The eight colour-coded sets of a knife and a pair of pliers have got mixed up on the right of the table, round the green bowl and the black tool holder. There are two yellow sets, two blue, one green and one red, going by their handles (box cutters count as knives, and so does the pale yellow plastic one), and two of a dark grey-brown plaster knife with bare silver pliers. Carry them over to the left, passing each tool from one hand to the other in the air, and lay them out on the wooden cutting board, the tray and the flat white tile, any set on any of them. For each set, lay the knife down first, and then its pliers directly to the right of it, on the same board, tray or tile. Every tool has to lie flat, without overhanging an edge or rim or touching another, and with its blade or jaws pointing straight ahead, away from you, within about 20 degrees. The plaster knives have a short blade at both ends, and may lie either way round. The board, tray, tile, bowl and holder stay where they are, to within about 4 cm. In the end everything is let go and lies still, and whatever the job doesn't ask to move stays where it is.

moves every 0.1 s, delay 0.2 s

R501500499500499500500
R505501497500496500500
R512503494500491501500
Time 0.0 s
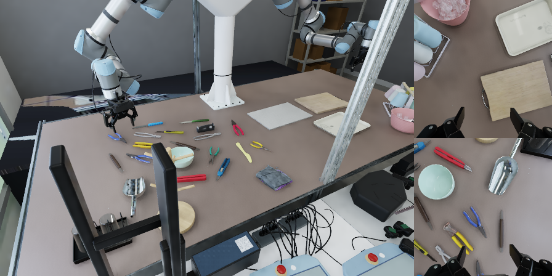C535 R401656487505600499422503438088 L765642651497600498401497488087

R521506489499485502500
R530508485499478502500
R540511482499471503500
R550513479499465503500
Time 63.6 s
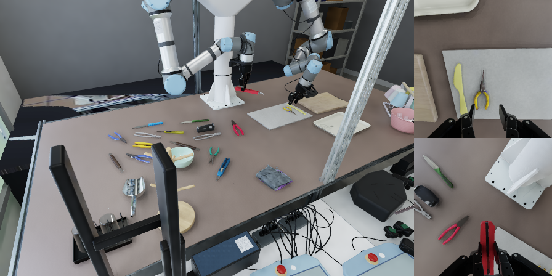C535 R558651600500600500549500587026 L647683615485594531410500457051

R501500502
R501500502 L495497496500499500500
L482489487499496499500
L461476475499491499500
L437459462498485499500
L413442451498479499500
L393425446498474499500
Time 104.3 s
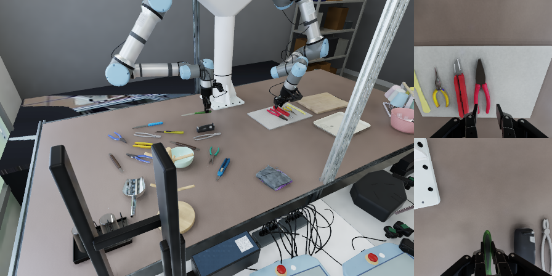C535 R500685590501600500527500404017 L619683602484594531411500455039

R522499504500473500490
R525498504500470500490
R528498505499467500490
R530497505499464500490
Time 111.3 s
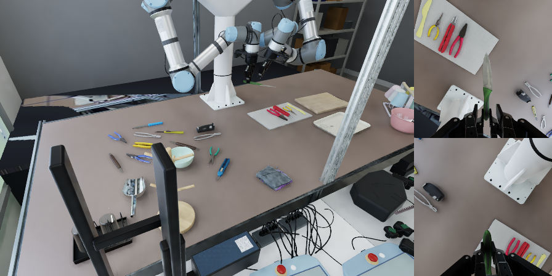C535 R565635597500600500549500587017 L578626590471594517450500413039

R507476496
R505485498
R503491499
R502495500
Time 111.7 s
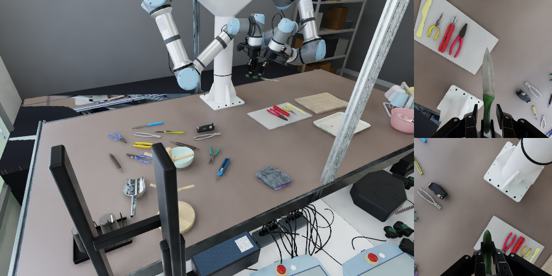C535 R567627595500600500549500587017 L578626590471594517450500413039

R502497500
hold
hold
L500500500500500500460
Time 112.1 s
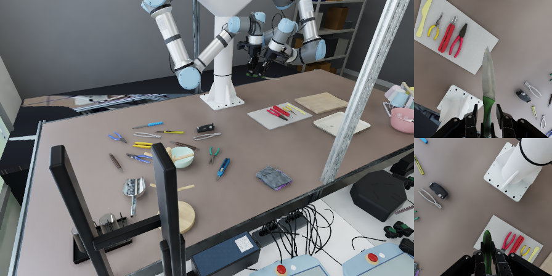C535 R568625595500600500549500587017 L578626590471594517450500413039

L500500500500500500460
L500500500500500500460
hold
L500500500500500500472
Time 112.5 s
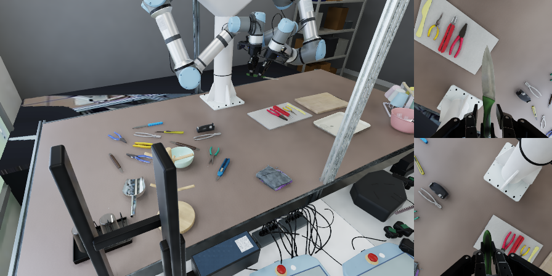C535 R568625595500600500549500587017 L578626590471594517450500413034

L500500500500499500484
L500500500500500500484
R500500500500500500516 L500500500500500500484
R500500500500500500516
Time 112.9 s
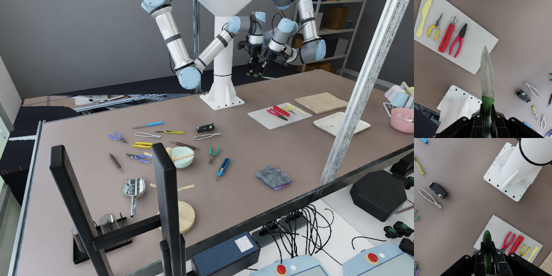C535 R568625595500600500549500587017 L578626590471594517451500413016

R500500500500500500516
R500500500500500500516
R499496500500500500507
R499492500
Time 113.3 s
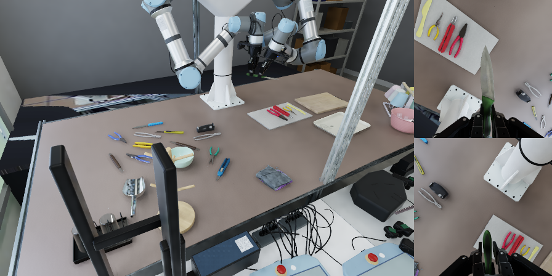C535 R568625595500600500549500587029 L578626590471594517451500413016

R499483500
R500474500
R500468500500500499540
R500466500500500499540
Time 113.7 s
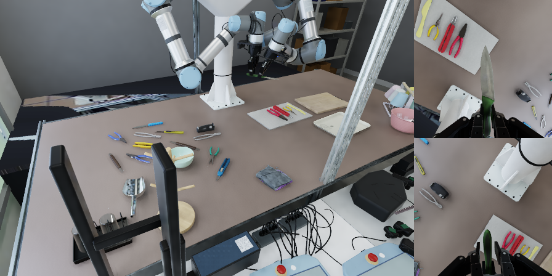C535 R568623595500600500549500587033 L578626590471594517450500413016

R500473500500500500540
R499482500500500500540
R499489501500500500527
R499495501500500500511
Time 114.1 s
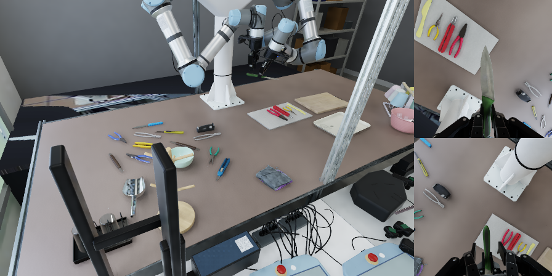C535 R568616595500600500549500587057 L578626590471594517450500413016

R500497501
hold
hold
hold
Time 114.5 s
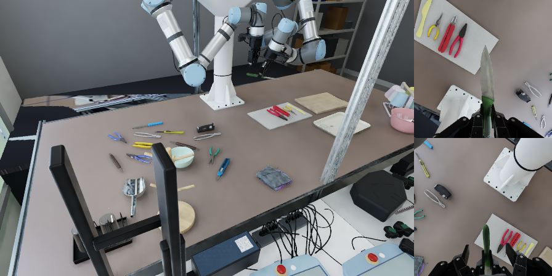C535 R568614595500600500549500587076 L578626590471594517450500413016

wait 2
L502507500500501500490
L507526500500506500490
L516555501499514500490
L528589505499522499490
L539618512499530499490
L534600512500525499490
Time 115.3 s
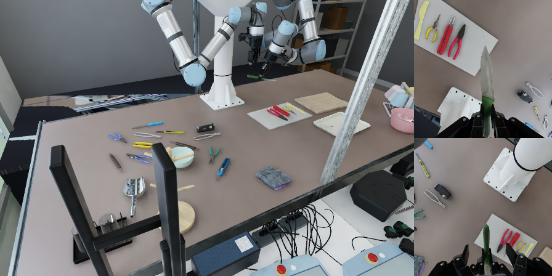C535 R568614595500600500549500587077 L580631589471594518446500416016

L542613520500528499490
L548619528501530500490
L539595524501524500490
L543598530501525500490
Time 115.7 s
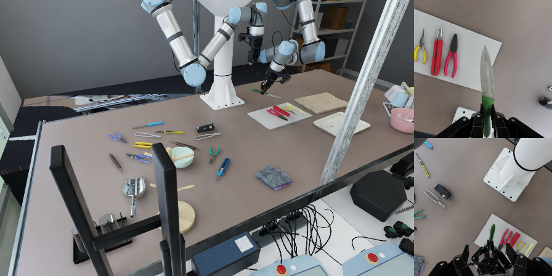C535 R568614595500600500549500587077 L588657592476594523429500430016

L542589532501523500490
L536575529501520500490
L527554523501514500490
L517534515501509500490
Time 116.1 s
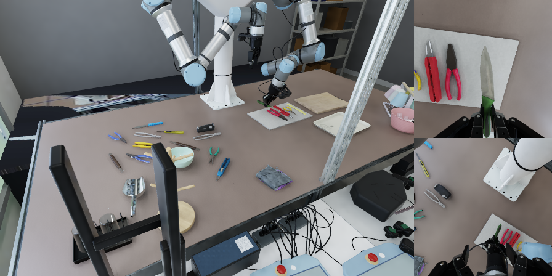C535 R568614595500600500549500587077 L598680598482594528416500446016

L510519509501505500490
L505510505
L503506503
L502504503
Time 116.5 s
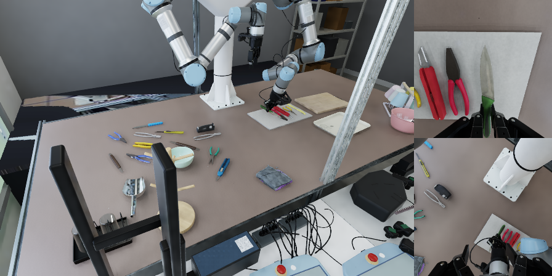C535 R568614595500600500549500587077 L603690602484594530411500454016

L501503502
L501502502
L501502502
L500501501
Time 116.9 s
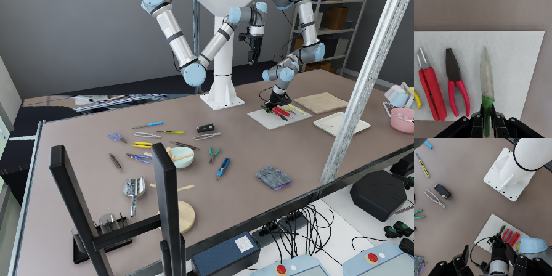C535 R568614595500600500549500587077 L604691602485594531411500455016

L500501501
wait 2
R500504496500502500500
R501516486500506500500
R502534470500513500500
R501556449500522501500
R497578427500530501500
R488597405499538501500
R487580420499531501500
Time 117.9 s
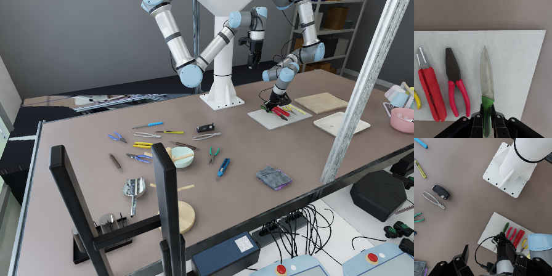C535 R569621589500600500557500582077 L604691602485594531411500455016

R474591405499536501500
R477567429500526500500
R462581411500533500500
R443592394500538500500
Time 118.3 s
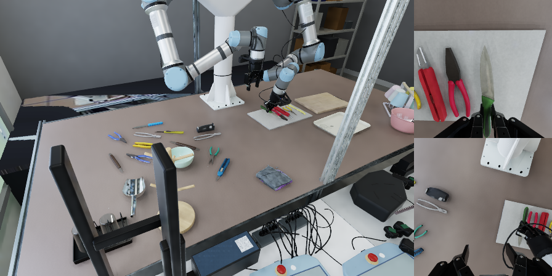C535 R566642569499600500578501563077 L604691602485594531411500455016

R449576411500532500500
R429584398500537500500
R443561424500527500500
R425568414500532500500
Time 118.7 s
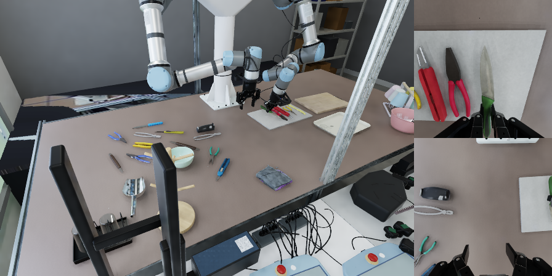C535 R555661548499600500592501539077 L604691603485594531411500455016

R441550435500524500500
R422557426500529500500
R408559423500531500500
R423547438500525500500
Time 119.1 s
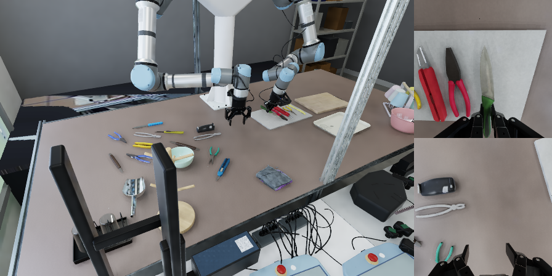C535 R540677529499600500599501516077 L604691603485594531411500455016

R418545440500525500500
R424538449500523499500
R436530459500519499500
R454521471500513499500
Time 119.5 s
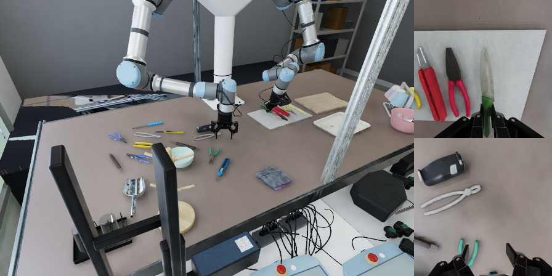C535 R520689513499600500600501493077 L604691603485594531411500455016

R471512482500508500500
R484507490500504500500
R492503495
R496502497
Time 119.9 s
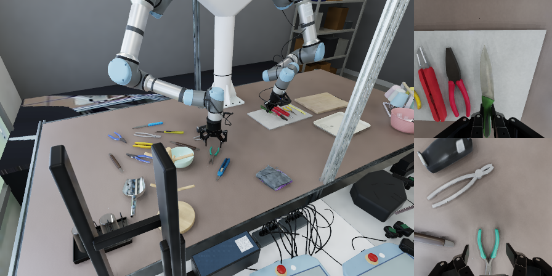C535 R508695505500600500598500481077 L604691603485594531411500455016

R498501498
R498500499
hold
hold
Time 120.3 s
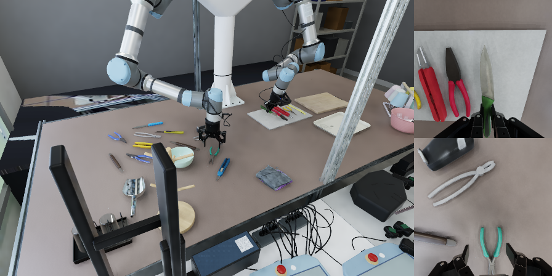C535 R507695505500600500598500480077 L604691603485594531411500455016

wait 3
R506501499 L500505500
R512502499 L501510499500502500490
R512502499 L501510499
R510508500 L500514499500503500490
R507514500 L499515499500504500490
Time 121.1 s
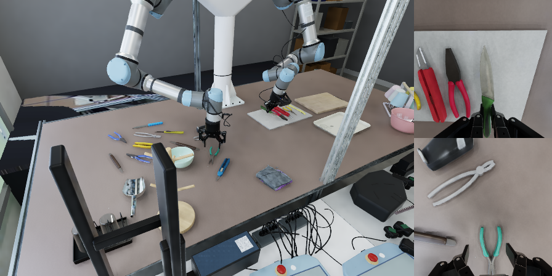C535 R507695504500600500598500480077 L604692602485594531411500455016

R504516501 L498515499500503500490
R503517501 L499515499
R502514501 L498512499
R501511501 L498510500
